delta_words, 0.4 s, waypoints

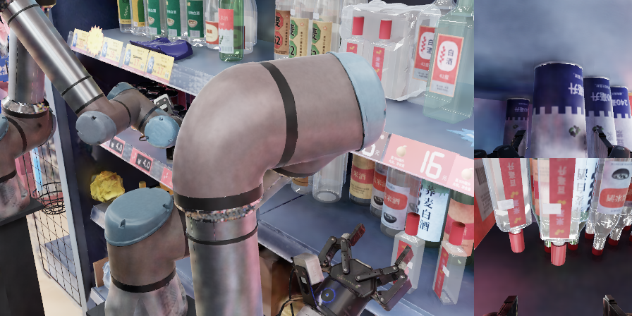R 246 460 722, 64 -54 55, -65 0 76, 87. L -146 520 1401, 10 31 95, -99 0 11, 73. Camera 947, 0 40 92, 100 0 0

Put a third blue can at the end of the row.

R right 0 open 1 L left 2 up 2 near 31 tipaway 0 close 1
